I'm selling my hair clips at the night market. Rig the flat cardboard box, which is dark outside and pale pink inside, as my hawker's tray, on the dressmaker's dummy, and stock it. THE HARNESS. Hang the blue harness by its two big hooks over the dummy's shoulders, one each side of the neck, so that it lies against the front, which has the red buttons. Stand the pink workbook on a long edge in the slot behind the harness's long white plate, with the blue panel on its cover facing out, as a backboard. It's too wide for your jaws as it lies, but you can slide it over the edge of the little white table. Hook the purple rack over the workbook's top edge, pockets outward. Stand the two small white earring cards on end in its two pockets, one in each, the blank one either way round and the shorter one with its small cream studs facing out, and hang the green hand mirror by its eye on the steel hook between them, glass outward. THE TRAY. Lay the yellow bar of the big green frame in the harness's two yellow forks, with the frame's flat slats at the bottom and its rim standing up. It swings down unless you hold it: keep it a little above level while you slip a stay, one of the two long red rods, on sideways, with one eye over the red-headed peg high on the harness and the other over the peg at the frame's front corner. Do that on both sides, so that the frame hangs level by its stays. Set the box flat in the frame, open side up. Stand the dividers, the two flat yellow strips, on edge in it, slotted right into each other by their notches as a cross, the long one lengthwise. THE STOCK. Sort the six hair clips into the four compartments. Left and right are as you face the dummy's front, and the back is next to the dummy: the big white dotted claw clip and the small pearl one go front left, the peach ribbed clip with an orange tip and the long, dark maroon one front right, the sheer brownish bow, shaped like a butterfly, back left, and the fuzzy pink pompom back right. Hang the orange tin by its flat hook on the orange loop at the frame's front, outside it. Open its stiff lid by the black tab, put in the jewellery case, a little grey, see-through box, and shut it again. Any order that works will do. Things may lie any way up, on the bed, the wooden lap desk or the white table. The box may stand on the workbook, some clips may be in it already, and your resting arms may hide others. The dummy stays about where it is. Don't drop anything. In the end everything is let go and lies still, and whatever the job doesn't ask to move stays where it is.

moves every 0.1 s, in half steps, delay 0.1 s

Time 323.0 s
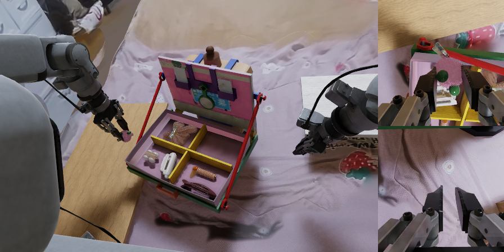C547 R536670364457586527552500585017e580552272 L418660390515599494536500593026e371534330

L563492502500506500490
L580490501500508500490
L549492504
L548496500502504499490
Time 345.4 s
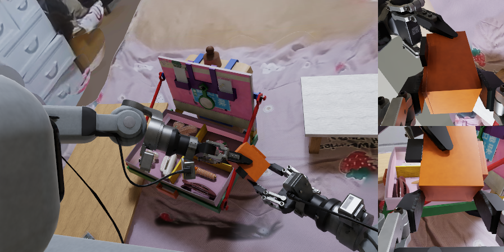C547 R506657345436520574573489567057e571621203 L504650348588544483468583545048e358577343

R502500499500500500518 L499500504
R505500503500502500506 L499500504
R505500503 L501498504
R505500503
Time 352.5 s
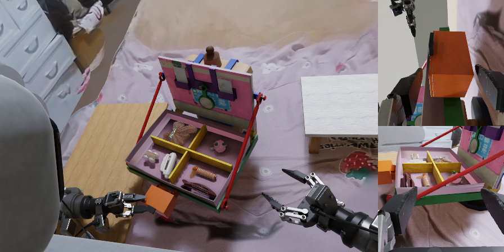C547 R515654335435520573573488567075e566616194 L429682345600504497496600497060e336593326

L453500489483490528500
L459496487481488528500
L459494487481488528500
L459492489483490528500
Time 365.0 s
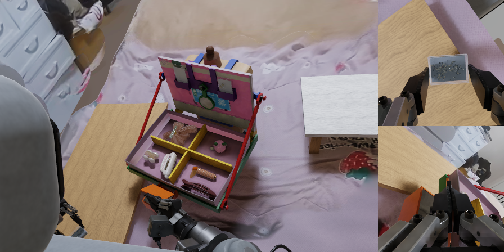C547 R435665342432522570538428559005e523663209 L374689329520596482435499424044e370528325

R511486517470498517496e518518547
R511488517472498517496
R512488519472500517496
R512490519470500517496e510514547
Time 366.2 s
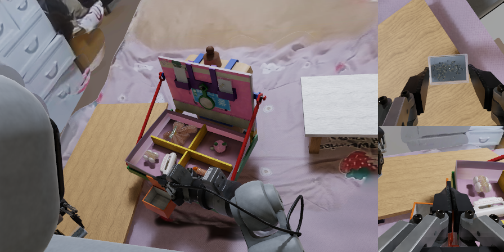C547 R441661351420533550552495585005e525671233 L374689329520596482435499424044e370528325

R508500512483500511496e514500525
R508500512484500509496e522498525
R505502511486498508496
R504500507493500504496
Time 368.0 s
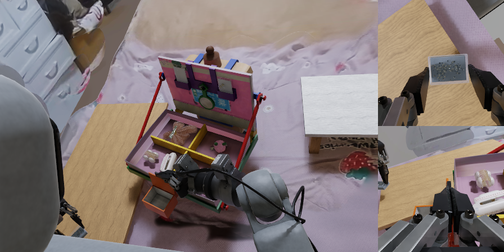C547 R442661354417532545551512585005e526671238 L374689329520596482436499423044e371527324

L539432511502472501490
L546430514502464501490e522442433
L551442510501462502490e508452435
L557456516502464499490
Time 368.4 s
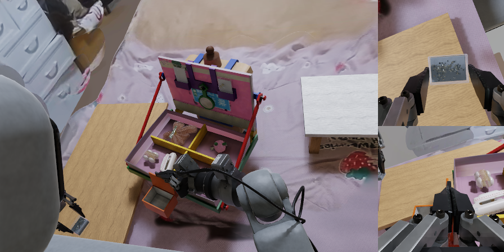C547 R443661354417532545551512585005e526671238 L384675332523597489460499408044e377517314

L556468513500464500490
L551474512501464502490e510478464
L553478509501464502490e497480461
L560478512501464498490
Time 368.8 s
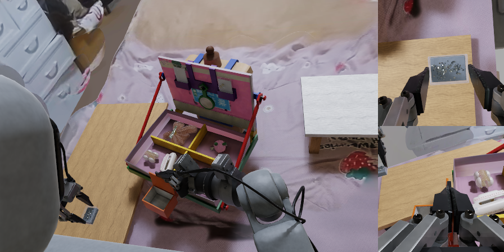C547 R443661354417532546551512585005e526671238 L393670334525597495484499401044e380512307

L557480510500464500490
L555482511500464500490
L555482509500466500490e485490469
L553482511501464502490e473494466
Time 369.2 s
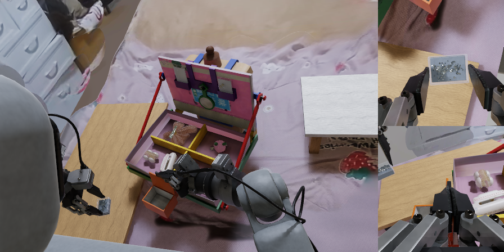C547 R443661354417532546551512585005e526671238 L404666337524597503517499401044e382508301

L560480513502464499490
L560480512502466499490
L555482511502466499490e492496486
L555484511502464501490e485502490
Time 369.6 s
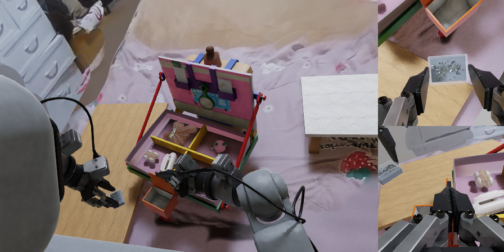C547 R443661354417532546551512585005e526671238 L415662340522597511544500410044e381507297

L559486510500464500490
L559488510500466500490
L555498511501466502490e510506526
L555504509501466502490e502516541
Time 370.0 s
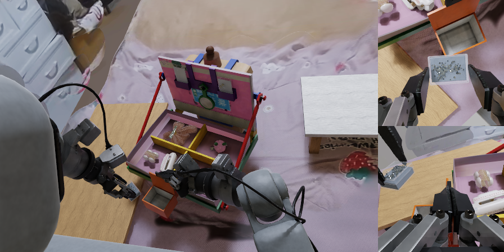C547 R443661354417532546551512585005e526671238 L425660342519597517566500425044e382507298

L554516507499472498490
L543524510502478499490
L531526507501482502490e496534564
L521518502501490502490e466538554
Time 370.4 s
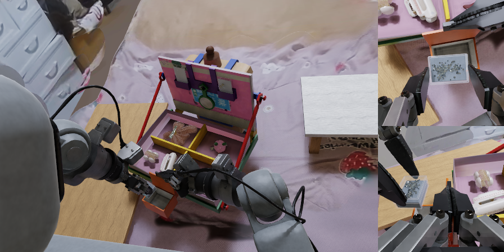C547 R443661354417532546551512585005e526671238 L434664344513597521582502442044e385511308

L523516500499494496490
L515518502499494498490
L507516504e478532538
L507514504500496500490e465538537
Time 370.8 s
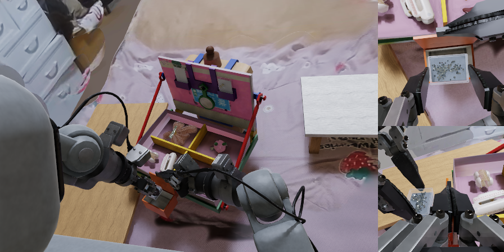C547 R443661354417532546551512585005e526671238 L436667344512597522584502446044e382516316

L513514500
L511514501500496500490
L507514504e486530529
L505508503e477526521
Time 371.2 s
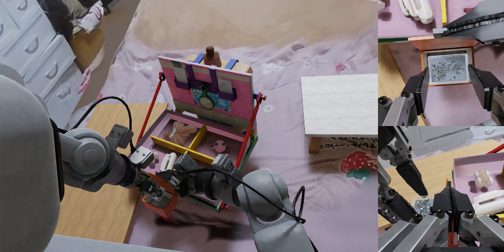C547 R443661354417532546551512585005e526671238 L438670344512597522585501448044e379521320

L506502500
hold
hold
hold
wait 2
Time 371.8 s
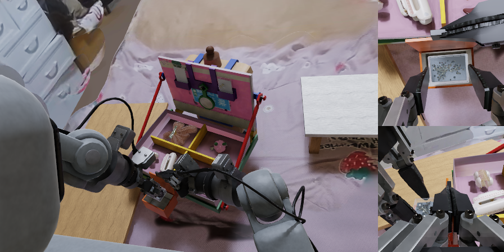C547 R443661354417532546551512585005e526671238 L438670344512597522586501448044e376524323

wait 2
L498502499496498501490
L496506495492498500490
L499516498494500500490e475530520
L498526501e474542531
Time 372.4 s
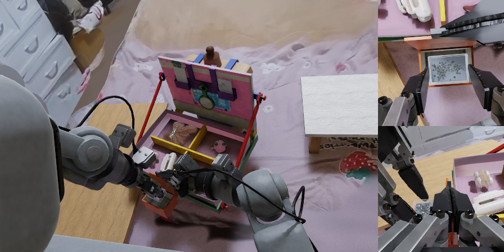C547 R443661354417532546551512585005e526671238 L438671344512597519586500448044e376525324

L501530496
L501530496
L499530496e490536528
L495526497e483540526
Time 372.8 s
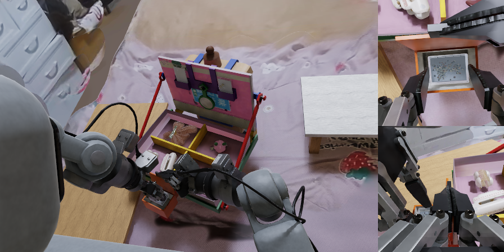C547 R443661354417532546551512585005e526671238 L438677344512598519586499448044e373531329

L501520496
L502510499
L500510500
L500512500e481530514
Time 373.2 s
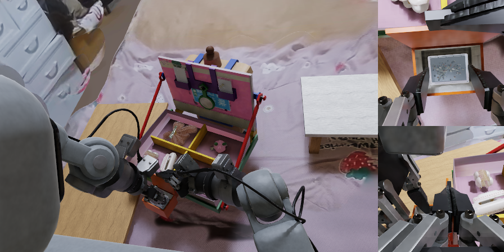C547 R443661354417532546551512585005e526671238 L438680344512598518586499449044e371537333

L499516498e478536517
L503516495
L501510498
hold
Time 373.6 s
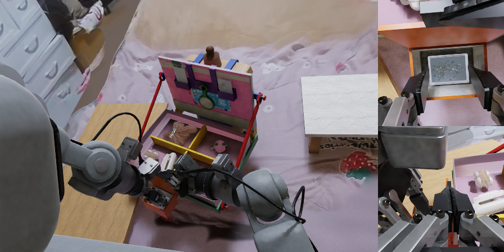C547 R443661354417532546551512585005e526671238 L438683343512598518586499448044e369541335

Le492510502
Le492508502
hold
hold
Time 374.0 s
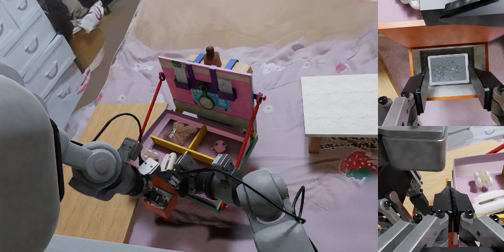C547 R443661354417532546551512585005e526671238 L437683343512598518586499449044e368542335

hold
L500500500500500500514
L500500500500500500506
hold
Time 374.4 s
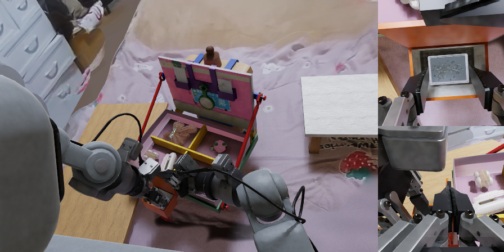C547 R443661354417532546551512585005e526671238 L437683343512598518586499449051e368542335

hold
hold
hold
L499474496
L495446491
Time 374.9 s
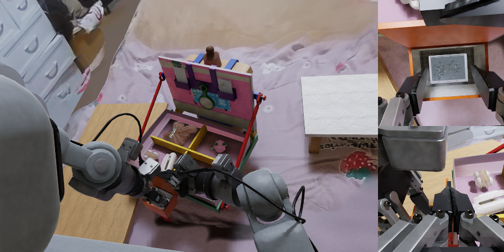C547 R443661354417532546551512585005e527671238 L437682343511598518586499449050e367542334

L495428489
Re525494505 L494426487e440482447
Re531492507 L498450492e450500467
R496500495507498496496 L479466508503500497500
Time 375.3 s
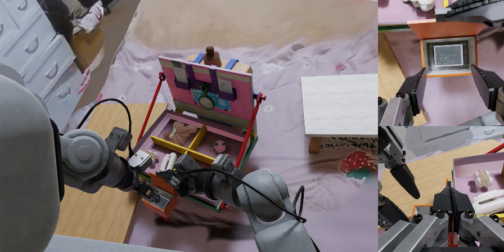C547 R443661354417532546552512585005e529671238 L436670341511598518586500449050e359537325

R493498492516500491496 L452472521504502501500
R494498495510500493496 L465482515
R496500493510500493496e521492492 L460494514
R493500490518500490496e525488486 L442500515
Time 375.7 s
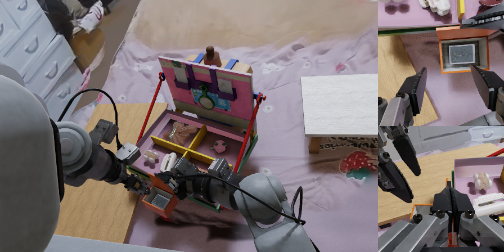C547 R442661353419533548551502586005e532669237 L428665345511597520585501447050e347539316

R492500488519502488496 L429502521502498499500
R495500491512502492496 L455502516
R495500489514500492496 L453502503
R492502488519500488496 L438498502498498499500e460504435
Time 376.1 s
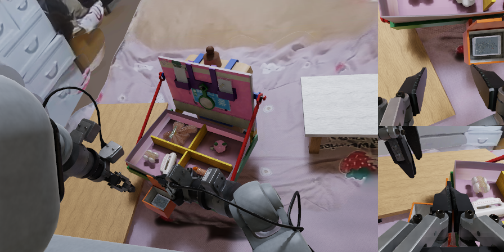C547 R441661351421533552552489585005e536668234 L418665348511597521585502447050e337544307

R492502488519500488496 L430498498e463498425
R492504486525500486496 L429496498496496501500
R489504483530502483496 L435498490494496500500
R488508481530502481495 L463498496
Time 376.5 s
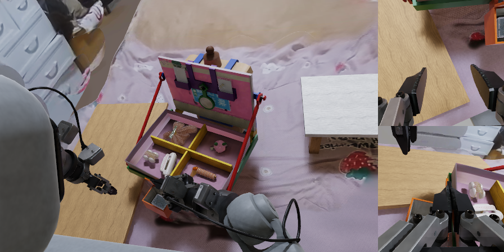C547 R439661349425531558550469581005e539665230 L404665347511598518585500448050e329545295

R487510479530500481495e526482476 L489500499e520458490
R490512480530500481495 Le538436503
R490512480530502481495 L491502498
R490514482530502483495 L497502497
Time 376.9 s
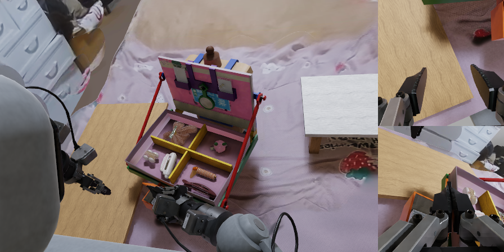C547 R437663345429527565544444570005e543662225 L402665347512598518586499449050e331540291

R489516483528500483495 Le535456504
R489518484528500481495 Le546442507
R492520486530502481495 L491504497
R492520486530502483495 L495504497
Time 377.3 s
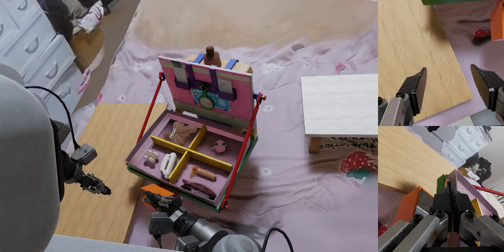C547 R435665342433521571534423554005e545659221 L402665347512598518586499449050e337533292

R492522488528500483495 Le541458505
R493524490528500481495e513492500 Le552446507
R495524491528502481495 L491502497
R496526493530502481495 L494502495
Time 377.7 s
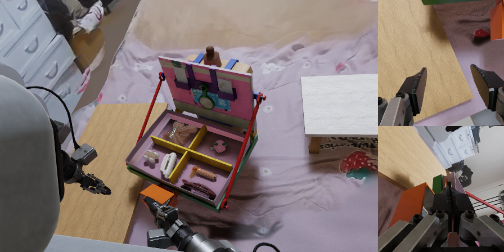C547 R434668340436512575523409534005e547658219 L402665347512598518586499448050e343527293

R496526493530502481495 Le533472505
R496528495528502481495 Le542464506
R498526494526502484495 L495504497
R499520498516502491495 L499504496
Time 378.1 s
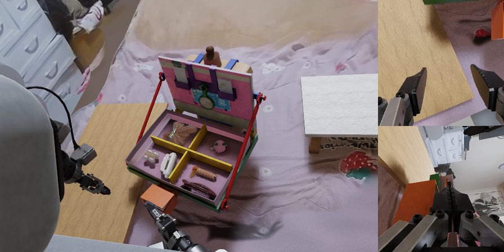C547 R433672339437503578509401512005e548657219 L401665347512598518586499448050e348522294

R498518501512500492495 Le524482503
R498516501516500489495 Le530478504
R500514500508502493496 L495502497
R500512500507502494496 L497502497
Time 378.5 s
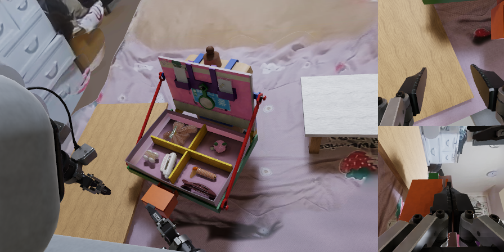C547 R433675338437498578503400500005e547658220 L402665347512598518586499448050e352520294

R500512500512502492496
R498514501514502492496 Le521486502
R498514501512500492496 Le526482503
R501510502507500496496 L497502497
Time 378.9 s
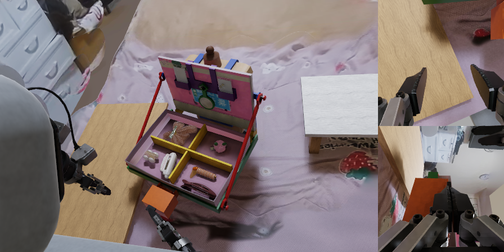C547 R432677338438495578497400491005e547658221 L402665347512598518586499448050e354519295

R501506502
R501504504
R501504504
R501504504
R501504504
R501504504
R501504504
R501504504
R501504504
R501504504
R501504504
R501504504
R501504504498502499516
R501504504498502499516
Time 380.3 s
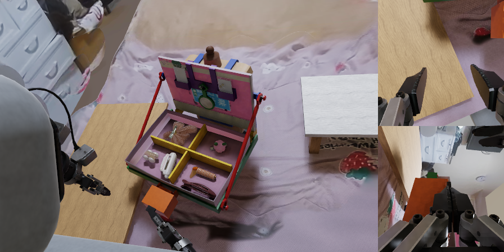C547 R432677338438493578496401488006e547659221 L401665347512598518586499449050e355518295

R501502502498500501513
hold
hold
hold
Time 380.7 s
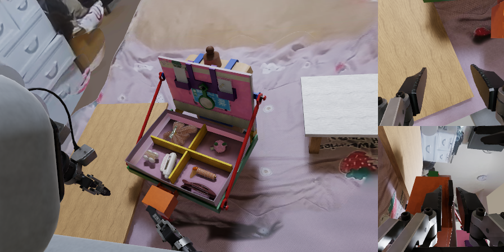C547 R433678338438494578496401489020e547658221 L401665347512598518586499449050e355518295

hold
R515502479
R528504460
R533506455
R528502460
R524500468
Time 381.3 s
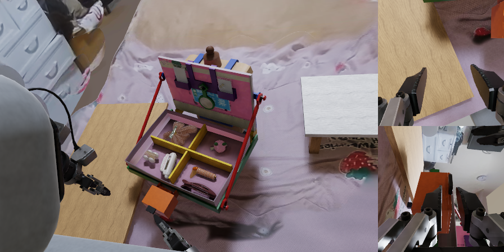C547 R438678332438494578496401489020e552654217 L401665347512598518586499449050e355518295

R518500476
R513500481
R511500482
R510500485
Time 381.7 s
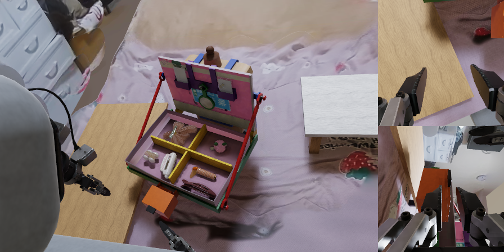C547 R442679327438494578496401489020e556649214 L401665347512598518586499449050e355518295

R509500487
R509498487
R509500487
R507500489
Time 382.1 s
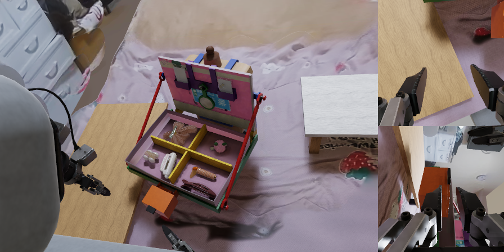C547 R444679325438494578496401489020e557647213 L401665347512598518586499449050e355518295

R504498493
R501498496
hold
hold
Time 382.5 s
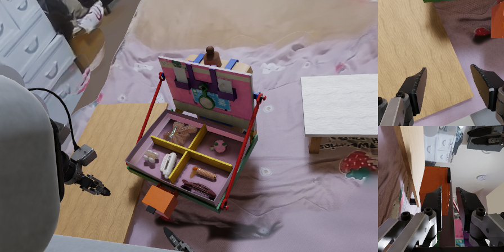C547 R444679324438494578496401489020e558646213 L401665347512598518586499449050e355518295

hold
hold
hold
hold
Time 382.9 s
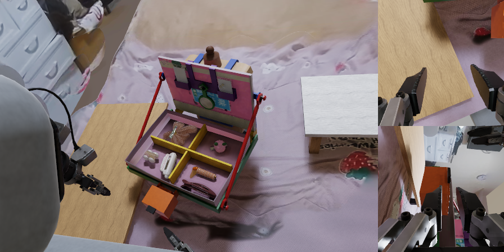C547 R444679324438494578496401489020e558646213 L401665347512598518586499449050e355518295

hold
hold
hold
hold
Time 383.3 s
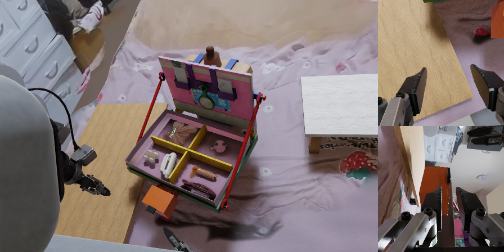C547 R444679323438494578496401489020e558646213 L401665347512598518586499449050e355518295

hold
hold
hold
hold
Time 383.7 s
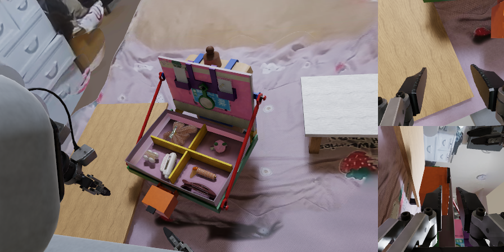C547 R444679323438494578496401489020e558646213 L401665347512598518586499449050e355518295

done
